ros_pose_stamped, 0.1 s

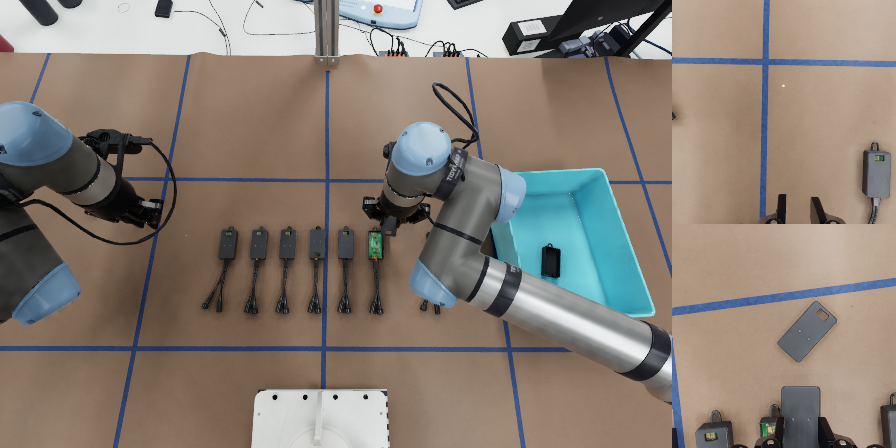R 469 -152 57, 0 0 -100, -13 -99 0, 34. L 440 345 132, 0 0 -100, -2 -100 0, 26. Camera 193 -21 796, 34 -1 -94, -1 -100 1
right_pose: {position: {x: 0.4688, y: -0.1517, z: 0.0568}, orientation: {x: -0.998, y: 0.068, z: 0.000, w: 0.002}}
right_gripper: {position: 0.0338}
left_pose: {position: {x: 0.4401, y: 0.3449, z: 0.1318}, orientation: {x: -1.000, y: 0.008, z: -0.002, w: 0.000}}
left_gripper: {position: 0.0256}

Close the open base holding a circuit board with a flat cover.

right_pose: {position: {x: 0.4099, y: -0.1671, z: 0.0474}, orientation: {x: -1.000, y: 0.014, z: 0.001, w: 0.002}}
right_gripper: {position: 0.0000}
left_pose: {position: {x: 0.4401, y: 0.3447, z: 0.1320}, orientation: {x: -1.000, y: 0.008, z: -0.002, w: 0.000}}
left_gripper: {position: 0.0260}
